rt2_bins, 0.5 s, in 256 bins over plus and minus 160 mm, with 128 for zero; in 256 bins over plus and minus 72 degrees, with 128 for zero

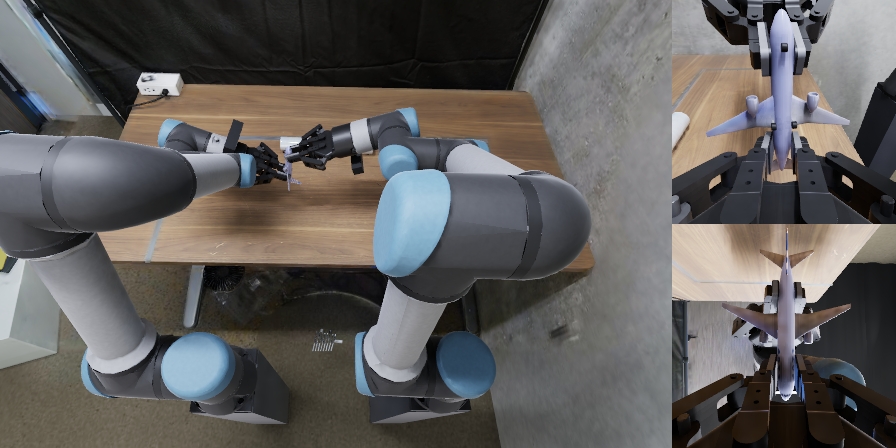R 484 95 250, -3 95 -32, -100 -3 1, 16. L 484 127 176, -11 -93 -36, -99 11 2, 16. Camera -117 12 941, 50 -2 -86, -1 -100 2

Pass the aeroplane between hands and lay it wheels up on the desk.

0 128 128 128 128 128 128 89 128 128 128 128 128 128 255
